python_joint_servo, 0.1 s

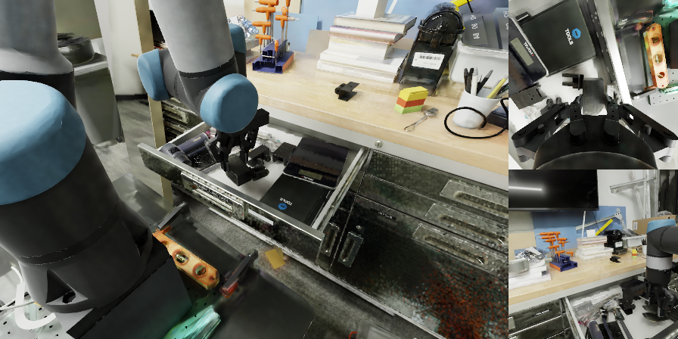R joints -194 -69 149 -169 -90 93, 345 53 -54, 0 0 -100, -96 28 0, 43. Camera -11 -295 339, 60 48 -64, 62 -79 -1
arm.servo_j([-3.383, -1.213, 2.597, -2.957, -1.568, 1.615])
arm.gripper.move(0.043)

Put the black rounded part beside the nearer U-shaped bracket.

arm.servo_j([-3.384, -1.220, 2.593, -2.948, -1.568, 1.614])
arm.gripper.move(0.003)
